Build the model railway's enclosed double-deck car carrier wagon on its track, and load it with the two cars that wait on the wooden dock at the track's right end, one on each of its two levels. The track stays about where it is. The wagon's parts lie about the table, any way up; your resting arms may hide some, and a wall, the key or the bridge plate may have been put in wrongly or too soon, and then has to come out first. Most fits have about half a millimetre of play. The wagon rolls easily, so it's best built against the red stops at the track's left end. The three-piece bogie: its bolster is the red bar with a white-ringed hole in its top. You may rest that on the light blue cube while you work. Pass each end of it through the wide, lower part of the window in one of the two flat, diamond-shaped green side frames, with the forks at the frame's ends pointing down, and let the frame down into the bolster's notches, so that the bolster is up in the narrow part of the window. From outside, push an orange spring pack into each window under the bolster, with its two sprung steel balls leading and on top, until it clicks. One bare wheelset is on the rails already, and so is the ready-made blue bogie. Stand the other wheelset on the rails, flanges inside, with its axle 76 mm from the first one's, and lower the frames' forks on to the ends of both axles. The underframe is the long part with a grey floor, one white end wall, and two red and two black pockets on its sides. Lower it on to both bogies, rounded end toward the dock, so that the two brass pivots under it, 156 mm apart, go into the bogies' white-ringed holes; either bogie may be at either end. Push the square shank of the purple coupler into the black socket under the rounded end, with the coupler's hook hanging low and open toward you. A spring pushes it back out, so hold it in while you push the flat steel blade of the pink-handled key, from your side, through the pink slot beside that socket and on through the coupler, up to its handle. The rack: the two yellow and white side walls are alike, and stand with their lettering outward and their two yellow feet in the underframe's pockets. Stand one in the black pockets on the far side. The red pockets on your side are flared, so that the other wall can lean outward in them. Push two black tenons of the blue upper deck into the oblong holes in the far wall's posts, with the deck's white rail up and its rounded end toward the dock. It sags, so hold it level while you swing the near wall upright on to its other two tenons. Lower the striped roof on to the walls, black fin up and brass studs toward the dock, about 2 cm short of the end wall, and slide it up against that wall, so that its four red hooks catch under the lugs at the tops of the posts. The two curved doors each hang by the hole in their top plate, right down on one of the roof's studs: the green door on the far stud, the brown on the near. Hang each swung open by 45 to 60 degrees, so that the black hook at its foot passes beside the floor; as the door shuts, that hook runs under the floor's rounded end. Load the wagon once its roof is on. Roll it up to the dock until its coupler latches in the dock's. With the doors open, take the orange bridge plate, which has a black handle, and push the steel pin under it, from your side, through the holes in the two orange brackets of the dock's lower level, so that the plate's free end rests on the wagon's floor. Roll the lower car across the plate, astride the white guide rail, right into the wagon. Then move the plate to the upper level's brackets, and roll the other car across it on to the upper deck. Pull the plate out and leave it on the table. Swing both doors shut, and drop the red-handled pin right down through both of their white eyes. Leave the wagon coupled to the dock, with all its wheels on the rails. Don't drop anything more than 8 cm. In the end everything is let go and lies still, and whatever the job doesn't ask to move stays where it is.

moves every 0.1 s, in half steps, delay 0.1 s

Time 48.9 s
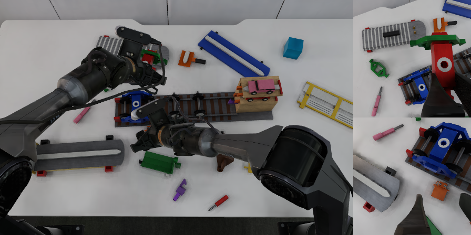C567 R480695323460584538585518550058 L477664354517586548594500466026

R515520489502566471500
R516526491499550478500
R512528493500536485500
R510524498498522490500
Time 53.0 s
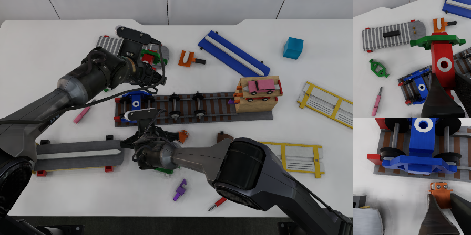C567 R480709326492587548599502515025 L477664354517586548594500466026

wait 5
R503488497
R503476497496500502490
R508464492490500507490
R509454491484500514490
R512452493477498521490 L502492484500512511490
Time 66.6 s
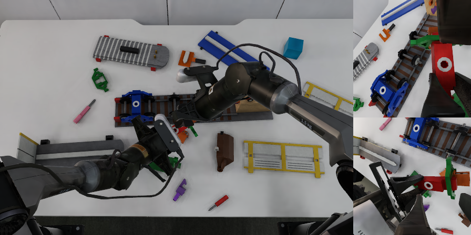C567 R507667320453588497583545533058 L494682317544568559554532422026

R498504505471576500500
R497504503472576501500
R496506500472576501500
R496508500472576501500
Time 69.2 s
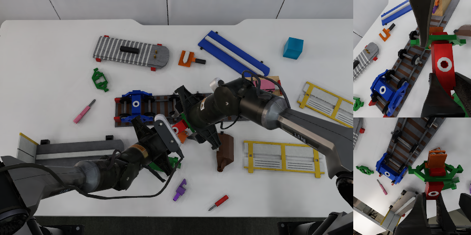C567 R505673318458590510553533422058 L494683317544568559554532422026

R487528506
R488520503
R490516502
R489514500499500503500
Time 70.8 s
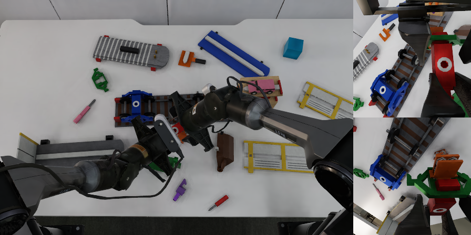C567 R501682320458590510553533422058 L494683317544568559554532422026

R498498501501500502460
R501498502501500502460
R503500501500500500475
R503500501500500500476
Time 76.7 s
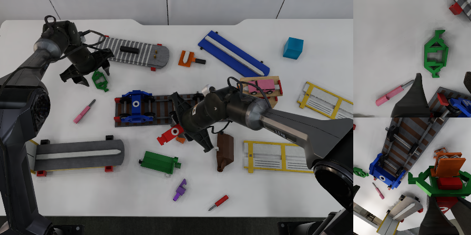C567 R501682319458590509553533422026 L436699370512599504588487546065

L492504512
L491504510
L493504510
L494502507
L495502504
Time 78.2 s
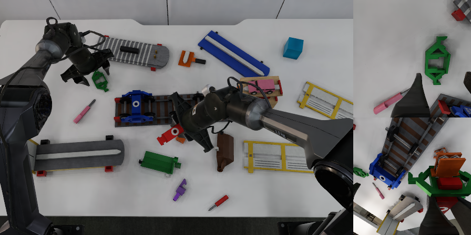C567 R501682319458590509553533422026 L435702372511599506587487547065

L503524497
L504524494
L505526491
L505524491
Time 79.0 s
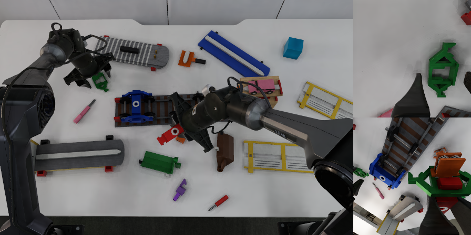C567 R501682319458590509553533422026 L435708373510599508587487548065

L505510491
L505508491
L505506491
L505506491
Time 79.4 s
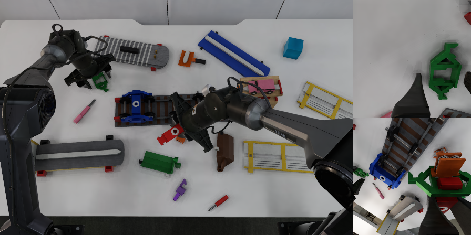C567 R501682319458590509553533422026 L435709373510599507587487548065

L505506491
L506504493497502499460
L505502498500502500460
L504500498500502500460
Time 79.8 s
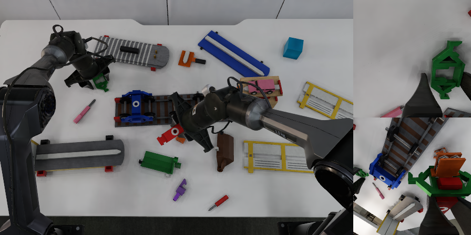C567 R501682319458590509553533422026 L435710372510599506587488549046

L502500499500500500460
L502500499500500500460
L502500499500500500460
hold
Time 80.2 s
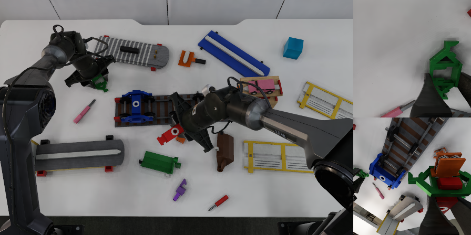C567 R501682319458590509553533422026 L435710372510599506587488548041

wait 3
R526500499492506501490 L500488500500502500490
R553502501484512503490 L500476500503504501490
R587504494469520509490 L497464508508512508490
R609508485458524514490 L494452516516522512490
R616500475450528526490 L490446531527538521490
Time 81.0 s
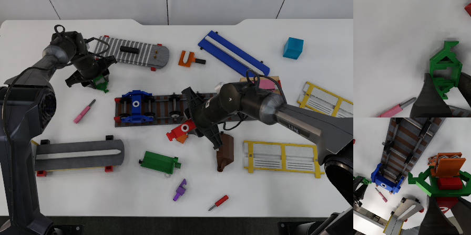C567 R510681321455589505545528415026 L436708371509599507588489545041

R612492470449532538490 L490448542535548526490
R593478472457532547490 L495452548540558531490
R574466478466532552490 L500452550542564532490
R550462484478528549490 L507450551542566532490
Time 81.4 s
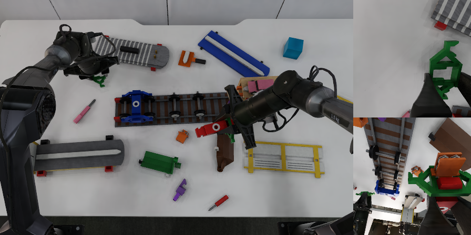C567 R530679320439579496523512403026 L435703376500598522598496518041

R535462489486524543490 L514446551542568532490
R515474489491514530490 L525440546542568532490
R501486487495504518490 L532436543542570532490
R492494486493500510490 L542434536542570532490
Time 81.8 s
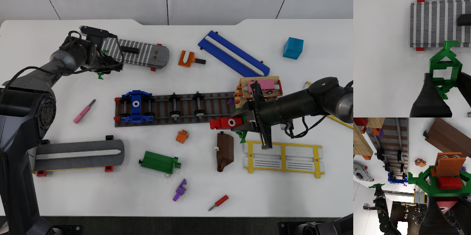C567 R537674320425566501507510401026 L439698382497591542597513479041

R491498484494498507490 L549432531542570532490
R491498484494498507490 L556432523540570531490
R491498484494498507490 L561430519540570531490
R492498486493498505490 L550438515535556524490
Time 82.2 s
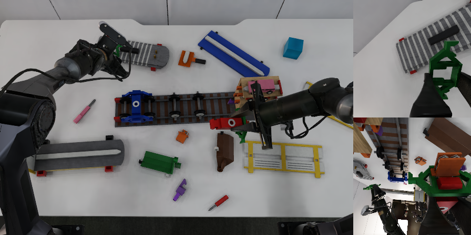C567 R536673320424565501507510401026 L446692384502582557581532451041

R494500492 L540446511528542518490
R498502496 L567438494536560521490
L601426477546586530490
L618424465550594528490
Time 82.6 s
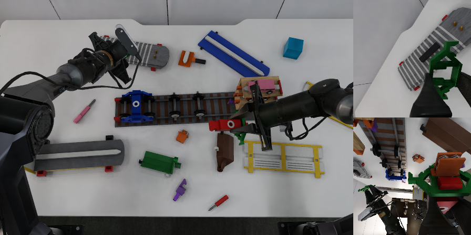C567 R536673318422563499508508401026 L458685383514573567552552432041

L618426456547588523490
L607434446542580516490
L602438435541576515490
L599442421541576513490
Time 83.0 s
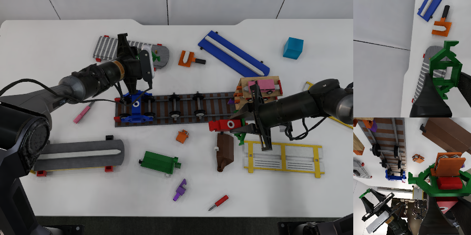C567 R536673318422563499508508401026 L477677374541561568506572431041

L595442412542574510490
L591444399540574506490
L587446390541574504490
L578450376540576502490
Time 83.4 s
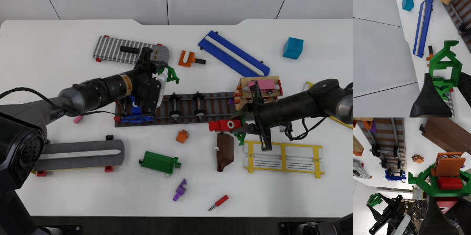C567 R536673318422563499508508401026 L491672360562553558478582448041

L572452366540576497490
L563454361537574495490
L555454358536570493490
L548462380529558492490
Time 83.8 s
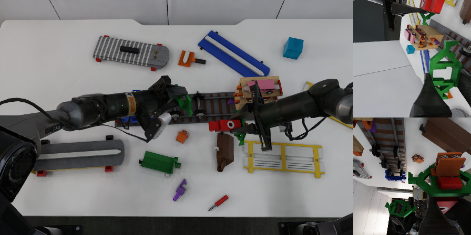C567 R536673318422563499508508401026 L505666334585543531461590482041

L544470402525548491490
L540480443516530493490
L538486472512516493490
L533492496507506495490
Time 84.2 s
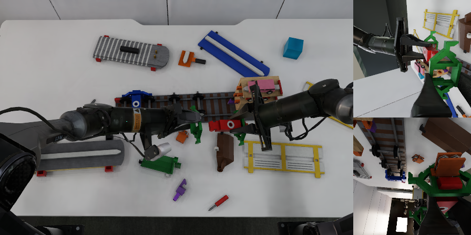C567 R536673318422563499508508401026 L512663317592538512461592503041

L528496509
L519492518
L512490521503496497490
L505490522503494497490
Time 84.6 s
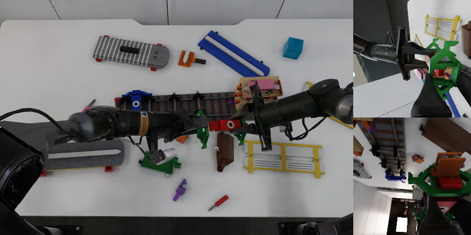C567 R536673318422563499508508401026 L516664315592537509462592505041

L503490521503494497490
L503490521
L502492519
L503494516
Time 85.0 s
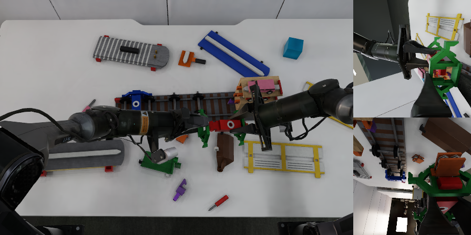C567 R536673318422563499508508401026 L517663316593536510463593506041

L501496513
L500498509
L498500505
hold
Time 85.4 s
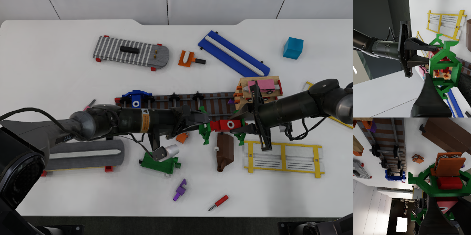C567 R536673318422563499508508401026 L517663317593536512463593506041

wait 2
L504502500
L507506501497502499490
L510508502
L512508501
L508504499
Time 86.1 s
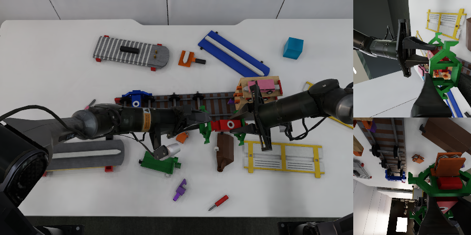C567 R536673318422563499508508401026 L518664318593536512463593505041

L507500497
L507498495
L506498493
L506498493
L504498494
L504498494
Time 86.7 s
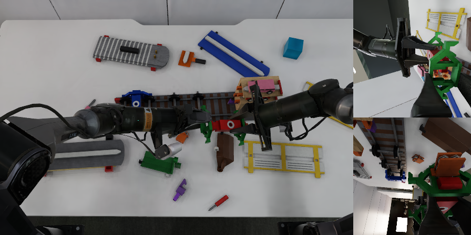C567 R536673318422563499508508401026 L518665319593536512463593505041

L503498497
L501498497
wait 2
L501498497
L502498495497502499490
L501498497
hold
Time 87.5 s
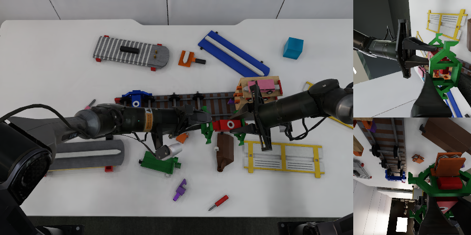C567 R536673318422563499508508401026 L519664318593536511464593505041

hold
hold
hold
hold
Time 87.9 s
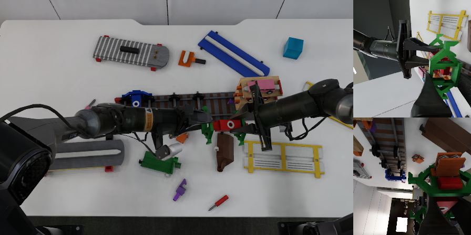C567 R536673318422563499508508401026 L519664318593535510464593504041

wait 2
L504502500
L507502501
L512502501
L514502502502498499490
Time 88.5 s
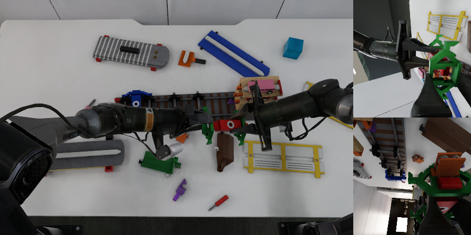C567 R536673318422563499508508401026 L519664318593536510464593504041

L510502502
L505502502
L502502504
hold
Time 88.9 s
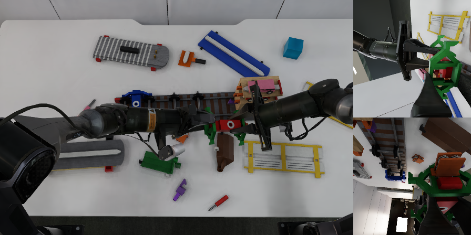C567 R536673318422563499508508401026 L521665318593535510465593504041

hold
hold
L505502502
L510504502
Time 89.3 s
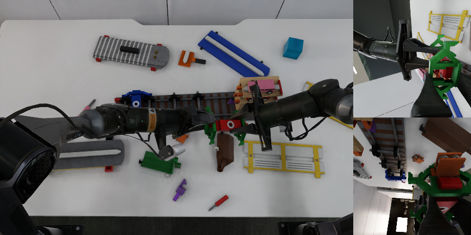C567 R536673318422563499508508401026 L521665318593535510465593504041

L514504502
L517504503
L511504504
L505502502
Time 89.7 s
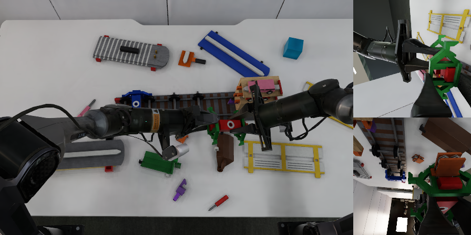C567 R536673318422563499508508401026 L523666318593535510464593504041

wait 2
L503502501
L505504502
L505504502
L505504502
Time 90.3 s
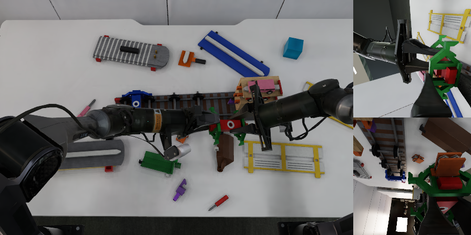C567 R536673318422563499508508401026 L524666318593535510464593504041

L505504502
L505504502
L503506503
L501506502
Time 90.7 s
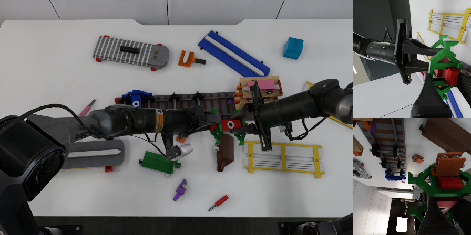C567 R536673318422563499508508401026 L525666318593535511465593505041

L496506502
L492508501
L490512502
L487518501
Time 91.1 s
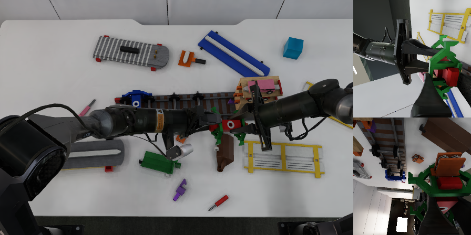C567 R536673318422563499508508401026 L525667318593535511465593505041

L489518500
L487522499
L485528500
L482530499
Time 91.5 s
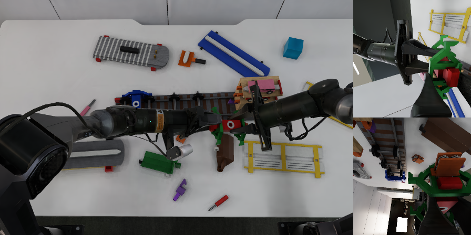C567 R536673318422563499508508401026 L525667318594533510466594506041

L482530499496498506490
L484528498496498506490
L484528498496498506490
L484528498496498506490
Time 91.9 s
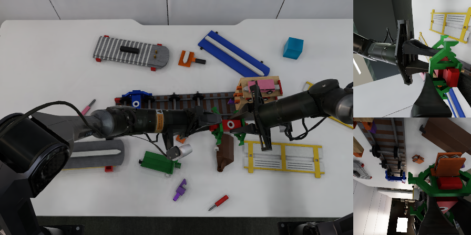C567 R536673318422563499508508401026 L525667318594532510467594507041

L484528498497498508490
L500500500500500500490
L500500500
hold
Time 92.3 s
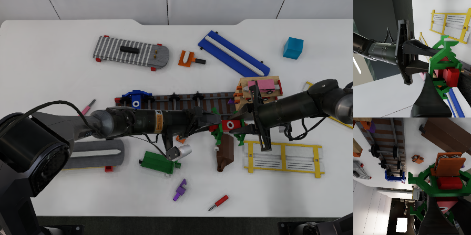C567 R535673318422563498508507401026 L525667318594531510468595506041

hold
L502498499498500505490
L504496498495498509490
L504498498495498509490
L503494501499498507490
L503496501
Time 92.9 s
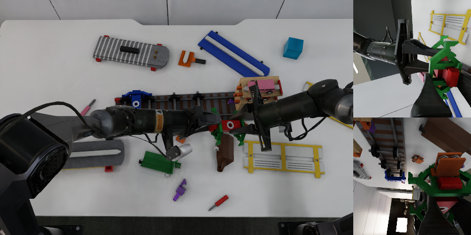C567 R535673318422563498508507401026 L525667318594533510466594504041

L501496502
L501496502
L503496501
L503496501
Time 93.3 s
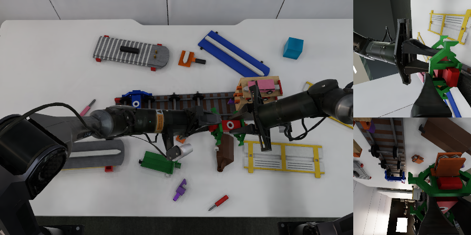C567 R535673318422563498508507401026 L525667318593534510465594503041

L503496501
hold
hold
hold
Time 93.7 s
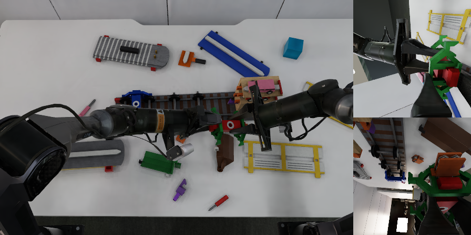C567 R535673318422563498508507401026 L525667318593536511464593503041

hold
L496498502
L494500501501502497490
L493500499
L492498497
L490498498
L488498497
L489500496
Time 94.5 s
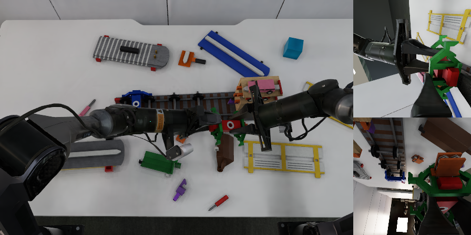C567 R535673318422563498508507401026 L525667318593536510464593504041

L492502497
L494506496
L498506496
L501506497
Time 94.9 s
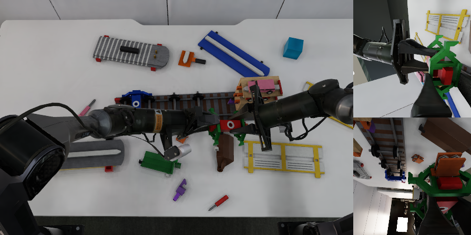C567 R535673318422563498508507401026 L524668318592537510463593504041

L499508498
L501506497
L500506496499500494490
L498510496498500495490
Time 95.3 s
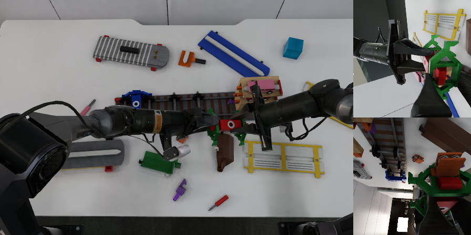C567 R536673318422563499507507401026 L523670319592538510462592505041

L498510496498502495490
L498506496498502495490
L498504496
L498504496
